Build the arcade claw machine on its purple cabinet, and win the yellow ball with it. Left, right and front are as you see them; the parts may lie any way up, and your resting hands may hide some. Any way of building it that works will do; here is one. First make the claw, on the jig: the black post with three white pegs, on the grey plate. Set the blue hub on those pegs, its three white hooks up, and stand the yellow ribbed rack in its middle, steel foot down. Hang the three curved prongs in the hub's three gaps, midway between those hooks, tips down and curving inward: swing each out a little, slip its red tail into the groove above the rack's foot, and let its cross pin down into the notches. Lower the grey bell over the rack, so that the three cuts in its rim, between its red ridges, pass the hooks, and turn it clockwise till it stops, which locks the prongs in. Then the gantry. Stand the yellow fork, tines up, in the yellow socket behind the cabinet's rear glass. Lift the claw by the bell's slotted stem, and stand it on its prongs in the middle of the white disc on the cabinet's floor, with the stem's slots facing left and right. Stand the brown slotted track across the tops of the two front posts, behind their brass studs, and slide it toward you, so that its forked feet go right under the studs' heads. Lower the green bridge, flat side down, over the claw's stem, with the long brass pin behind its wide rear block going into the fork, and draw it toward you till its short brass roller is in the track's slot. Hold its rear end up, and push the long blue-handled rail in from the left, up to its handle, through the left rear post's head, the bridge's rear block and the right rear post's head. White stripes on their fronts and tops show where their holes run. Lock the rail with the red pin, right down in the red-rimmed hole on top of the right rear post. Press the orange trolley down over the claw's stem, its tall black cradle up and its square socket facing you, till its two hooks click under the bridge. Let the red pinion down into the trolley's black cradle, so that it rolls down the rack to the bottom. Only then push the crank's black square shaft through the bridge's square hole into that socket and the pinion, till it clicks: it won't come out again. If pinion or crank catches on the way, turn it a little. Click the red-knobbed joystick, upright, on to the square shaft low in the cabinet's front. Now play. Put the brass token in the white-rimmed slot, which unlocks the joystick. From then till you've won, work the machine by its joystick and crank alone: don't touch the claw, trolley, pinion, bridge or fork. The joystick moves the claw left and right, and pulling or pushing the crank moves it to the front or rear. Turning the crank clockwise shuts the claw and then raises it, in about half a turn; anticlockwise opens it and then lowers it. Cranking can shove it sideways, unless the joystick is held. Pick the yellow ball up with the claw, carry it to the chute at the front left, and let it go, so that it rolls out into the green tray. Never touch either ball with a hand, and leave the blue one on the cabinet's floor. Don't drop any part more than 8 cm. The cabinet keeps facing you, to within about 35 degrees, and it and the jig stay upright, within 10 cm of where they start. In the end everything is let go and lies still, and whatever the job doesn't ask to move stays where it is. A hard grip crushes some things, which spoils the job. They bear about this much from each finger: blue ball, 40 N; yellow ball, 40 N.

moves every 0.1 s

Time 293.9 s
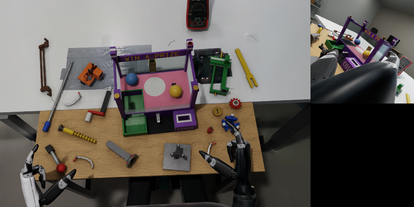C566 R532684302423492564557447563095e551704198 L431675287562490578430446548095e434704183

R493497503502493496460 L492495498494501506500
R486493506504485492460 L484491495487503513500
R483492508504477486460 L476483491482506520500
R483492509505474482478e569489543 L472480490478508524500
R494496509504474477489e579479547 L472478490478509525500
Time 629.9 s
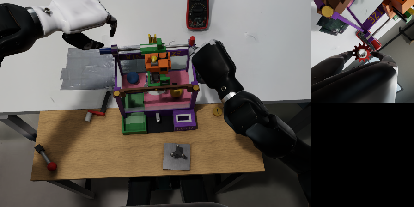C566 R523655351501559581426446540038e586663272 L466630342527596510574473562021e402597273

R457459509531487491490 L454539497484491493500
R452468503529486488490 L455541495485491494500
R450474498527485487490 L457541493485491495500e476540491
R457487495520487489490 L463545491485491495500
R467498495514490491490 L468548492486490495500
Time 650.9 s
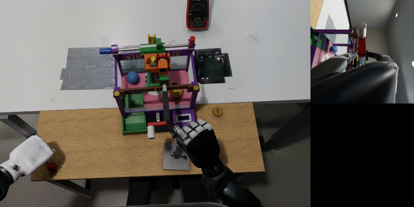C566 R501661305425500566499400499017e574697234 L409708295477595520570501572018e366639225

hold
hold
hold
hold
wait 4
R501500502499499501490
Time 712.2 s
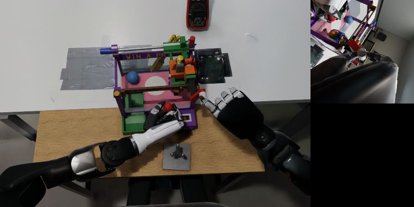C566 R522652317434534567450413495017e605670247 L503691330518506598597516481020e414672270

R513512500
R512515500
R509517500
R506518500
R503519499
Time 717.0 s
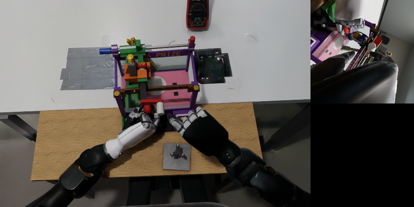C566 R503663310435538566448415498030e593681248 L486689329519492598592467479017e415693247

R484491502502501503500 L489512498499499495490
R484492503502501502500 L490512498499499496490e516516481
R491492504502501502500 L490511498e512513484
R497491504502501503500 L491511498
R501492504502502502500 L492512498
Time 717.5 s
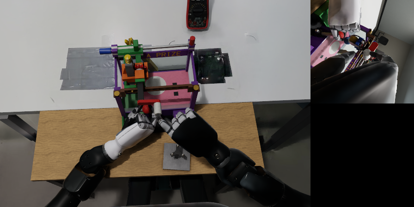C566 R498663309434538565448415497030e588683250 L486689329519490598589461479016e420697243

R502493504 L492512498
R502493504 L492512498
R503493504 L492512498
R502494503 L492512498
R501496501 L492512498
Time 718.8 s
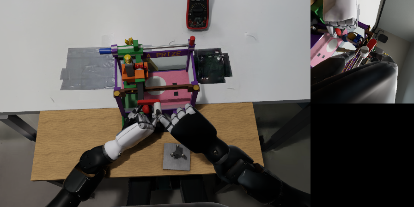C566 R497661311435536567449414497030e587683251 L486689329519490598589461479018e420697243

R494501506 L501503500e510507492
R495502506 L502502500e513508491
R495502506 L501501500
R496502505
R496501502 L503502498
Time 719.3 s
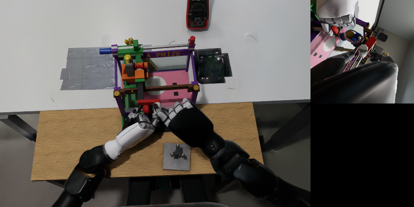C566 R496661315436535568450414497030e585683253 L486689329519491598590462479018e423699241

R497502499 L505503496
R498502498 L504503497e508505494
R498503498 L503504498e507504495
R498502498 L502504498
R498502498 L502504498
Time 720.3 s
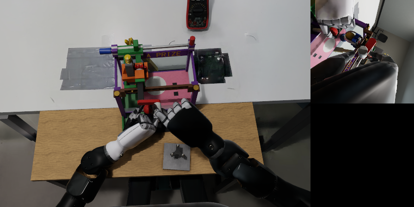C566 R495661315435535567449414496030e584683254 L486689329518491598590461480018e425700240

R500500500500500500467 L502504498
R500500500500500500488 L502504499
R500500500500500500488 L502504499
R500500500500500500488 L502504498
L502503498
L502503499
L502504499
L502504499
L502503498
L502503498
L502504499
L502504499
L501501500500500501528
L501498501500500500528
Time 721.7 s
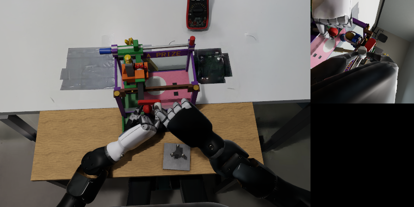C566 R495661315435535567449414496017e584683254 L487691328519492598590462480035e425700239

L499493503501499499516
L498492504501499499505
L495491498
L492491492
L490488488
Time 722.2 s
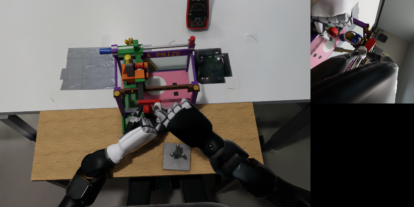C566 R495661315435535567449414496016e584683254 L487690325520493598590462479042e424701237

L490489488
L491488489e495503487
L492489492e497503489
L492489494502498499500
L494489495503499499500
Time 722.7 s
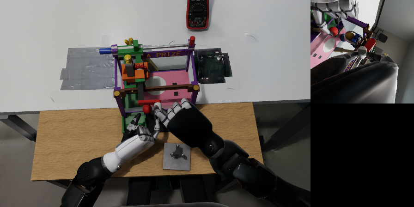C566 R495661315435535567449414496016e584683254 L486688319520494598590462479042e422702232

L493490496
L492490497
L492490497
L493491499
L494493502
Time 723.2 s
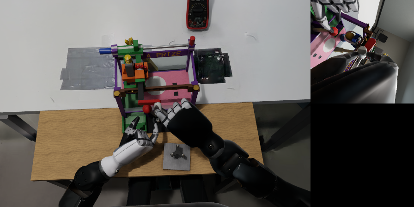C566 R495661315435535567449414496016e584683254 L485687316521493598590462478042e421702229

L495493504
L495493504
L495493504
L495493504
L496494502
L498496501
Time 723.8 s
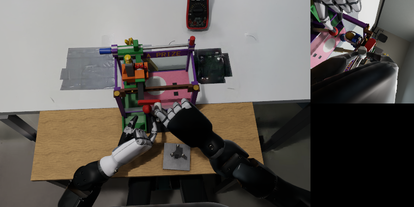C566 R495661315435535567449414496016e584683254 L484686317520492598590462479042e420702229

L499498501
hold
hold
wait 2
R501497500 L486491494
R501493500499499500490 L471483488
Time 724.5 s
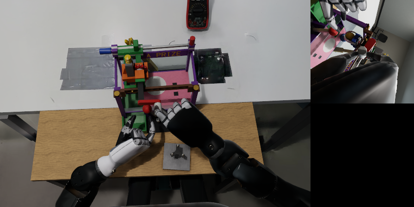C566 R495661315435535567450414497016e584683254 L481683316519491598590461478042e418701228

R501491501 L461483488
R499488500 L460488490
R497487499 L459493493
R496488499 L457496496
R495488499 L455498498
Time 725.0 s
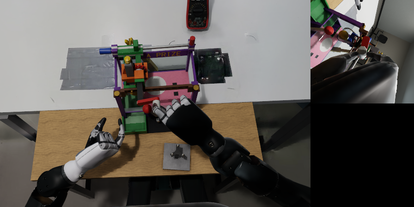C566 R494657315435536566449414497016e584682256 L461677312519491598590461479042e403696222

R495488500 L455497500e481490488
R494489500 L455498499e484492488
R492490499 L455498499
R495493500 L472501500
R498496500 L489502500
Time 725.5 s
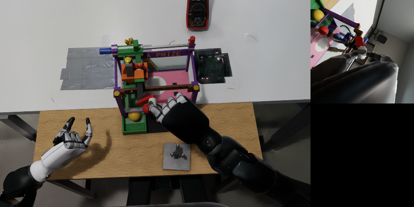C566 R492654315434536566449414496016e582681258 L443675312518491598591463480042e395691218

L500501498
L502502498
L502502498
L502501498
hold
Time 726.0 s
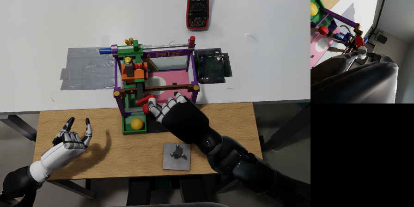C566 R492654315434536566449414496016e582681258 L443675312518491598590462480042e395691218

hold
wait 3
R500500500500500500523
R501500501500500500523
R501500501500500500515
R501501501500500500505
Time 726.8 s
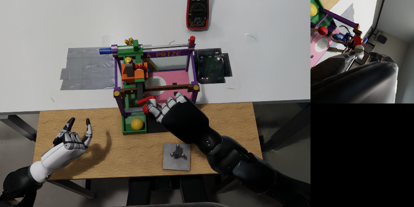C566 R492653314434536566449414496028e582681259 L443675312519491598590462479042e395691218

R505501499
R509499497
R517495494
R524493494
R531494490
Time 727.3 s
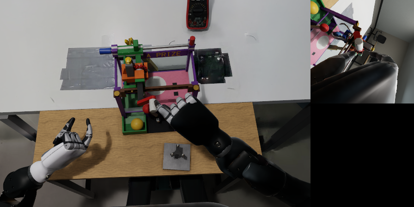C566 R496651313433535566451413497028e586679257 L443675312519491598590462479042e395691218

R531496487
R528499486
R517501492
R514502493
R513500492
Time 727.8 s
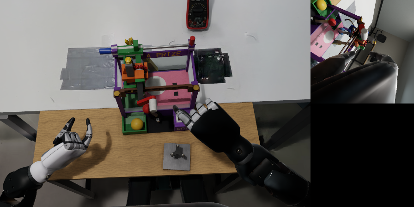C566 R507648308434535566451413497029e596676251 L443675312519491598590462479042e395691218

R514500492
R512501494
R510501495e507500490
R509501495e505501490
R508502495
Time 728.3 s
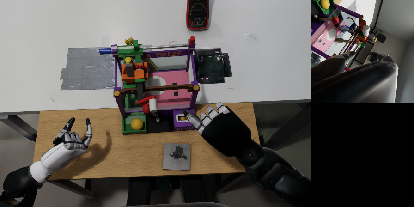C566 R512647306434535566450413496029e601675247 L443675312519491598590462479042e395691218

R508502495
R508501495
R505501497
R502502498
hold
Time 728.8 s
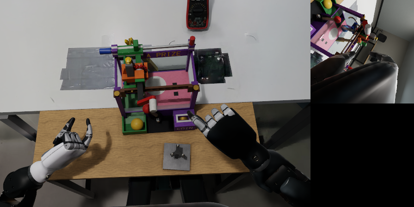C566 R514647305434535566450413497029e603674245 L443675312519491598590462479042e395691218

hold
hold
hold
hold
hold
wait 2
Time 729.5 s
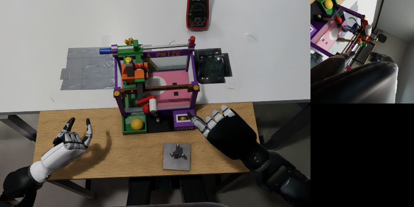C566 R514648304434536566450414497029e603674245 L443675312519491598590462479042e395691218

hold
hold
hold
hold
hold
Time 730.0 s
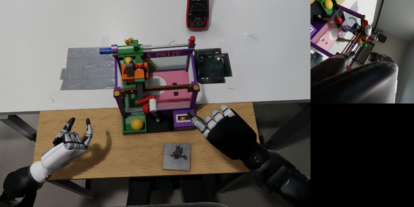C566 R514648304434536566450414496029e603674245 L443675312519491598590462479042e395691218

done
